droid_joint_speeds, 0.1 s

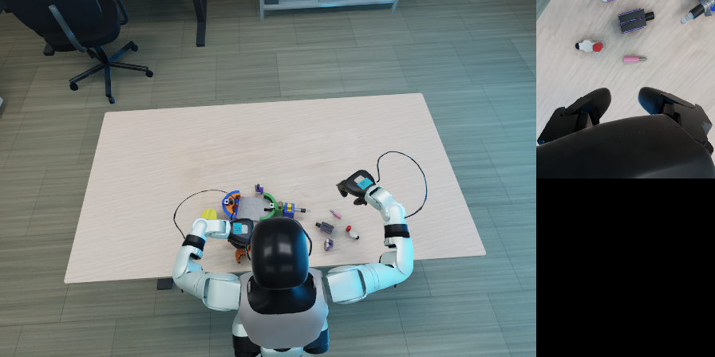R joints -28 -64 -2 12 -31 -36 27, 299 -246 174, 0 1 -100, 70 72 0, 28, tips -11 63 126, -11 99 124, -47 42 56. L joints -35 48 -23 12 54 -74 -7, 189 115 61, -17 3 -99, -23 -97 1, 27, tips 11 62 126, 11 97 130, 46 40 54. Camera -112 27 1105, 47 -1 -88, -5 -100 -2

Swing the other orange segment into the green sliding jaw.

[0.00, 0.00, 0.00, 0.00, 0.00, 0.00, 0.00, 0.64, 0.000, 0.000, 0.000, 0.000, 0.000, 0.000, 0.000, 0.000, 0.000, -0.05, 0.04, -0.10, 0.00, -0.04, 0.00, 0.07, 1.00, -0.005, 0.025, -0.005, -0.005, -0.017, -0.005, 0.000, 0.000, 0.000]
